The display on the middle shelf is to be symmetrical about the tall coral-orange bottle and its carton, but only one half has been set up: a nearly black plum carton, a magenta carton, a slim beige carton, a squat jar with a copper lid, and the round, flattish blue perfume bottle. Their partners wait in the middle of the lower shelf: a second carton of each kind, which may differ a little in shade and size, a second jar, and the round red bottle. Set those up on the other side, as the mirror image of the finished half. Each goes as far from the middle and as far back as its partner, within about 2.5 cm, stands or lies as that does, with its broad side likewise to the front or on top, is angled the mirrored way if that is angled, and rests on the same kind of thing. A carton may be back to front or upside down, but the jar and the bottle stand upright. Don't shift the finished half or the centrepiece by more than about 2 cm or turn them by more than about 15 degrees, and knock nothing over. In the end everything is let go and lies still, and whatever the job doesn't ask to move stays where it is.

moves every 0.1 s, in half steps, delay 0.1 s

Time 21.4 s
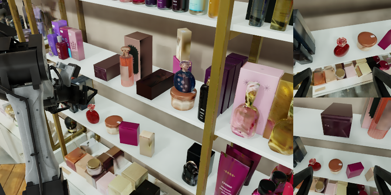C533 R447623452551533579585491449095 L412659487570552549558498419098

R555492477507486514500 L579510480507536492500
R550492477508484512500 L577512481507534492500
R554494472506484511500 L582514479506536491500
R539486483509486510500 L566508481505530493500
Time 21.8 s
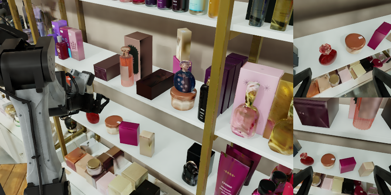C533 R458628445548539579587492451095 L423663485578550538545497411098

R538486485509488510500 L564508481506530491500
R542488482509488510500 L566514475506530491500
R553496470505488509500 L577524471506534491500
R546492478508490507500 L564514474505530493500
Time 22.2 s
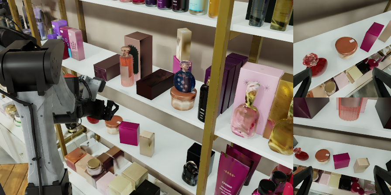C533 R465631440545542579588494453095 L430666483583548530535498406098

R541490480508490507500 L564510476506530491500
R539492479508490507500 L566512475505530489500
R548498468506490507500 L574524467504534491500
R542492476509492506500 L561520467501530492500
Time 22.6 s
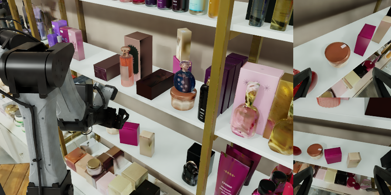C533 R475636434543547577588494454095 L440669482587544520523498403098

R536492476509492506500 L559516466501530492500
R530488480509492506500 L556514469501530492500
R531490478509494506500 L556520469501528492500
R532488480509496506500 L551520465500528494500
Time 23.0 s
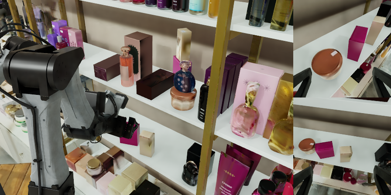C533 R483640426543552574588495453095 L450672479591540509510499400098

R523488486509494504500 L541516467499524493500
R516484492510494502500 L535512471498522495500
R512482496510494502500 L529510475500518496500
R511480500510494502500 L525508476500516496500
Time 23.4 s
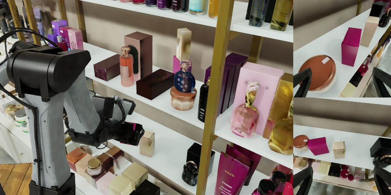C533 R487643422542554573588496452095 L455675476593538501502499400098

R511478500510496502500 L523508475500516496500
R512480498510496502500 L521508476499516497500
R510480497511496500500 L522508479500516496500
R510482497509496499500 L522506479500514496500
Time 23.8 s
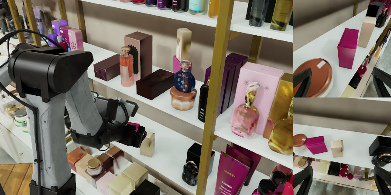C533 R489644420542555572588497452095 L458676475593536498498499400098

R506480502511496500500 L517508479499512497500
R504476506511496500500 L512504481499510497500
R503476510511496500500 L509502484499510497500
R503476510511496500500 L508500486501508498500
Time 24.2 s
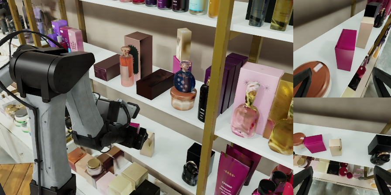C533 R490644419542555572588497452095 L459676474593536496496499400098

R503476510511496500500 L508502486501508498500
R503476510511496500500 L505502487500508500500
R501478509511498500500 L505502487500506500500
R500482506507498499500 L504502491
